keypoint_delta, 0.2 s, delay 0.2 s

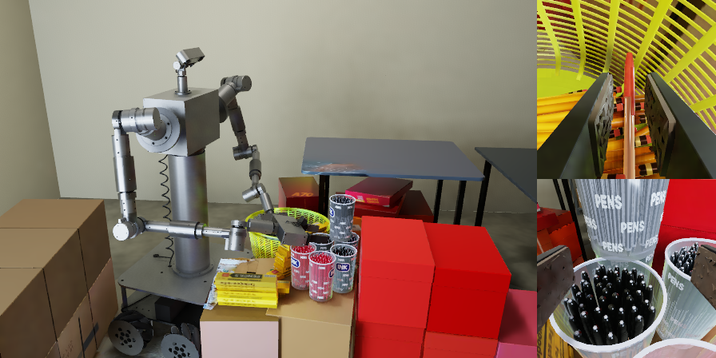R 178 745 1481, 93 26 26, 27 0 -96, 77. L 60 958 1761, 31 66 -68, -81 -19 -55, 19. Camera 1414, 0 34 94, 100 0 0

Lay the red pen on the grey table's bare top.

R499499505499499504501499495 L507516481497499497504501502
